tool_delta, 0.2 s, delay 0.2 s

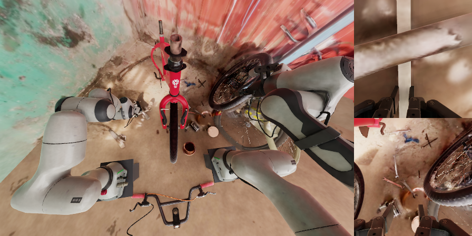R 389 485 317, -9 92 38, 97 -1 26, 41. L -397 1093 392, 0 100 0, 45 0 -89, 18. Camera 1106, 6 95 31, 100 -6 0

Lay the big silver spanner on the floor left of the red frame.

R498492556502491488500 L480497499500500498482
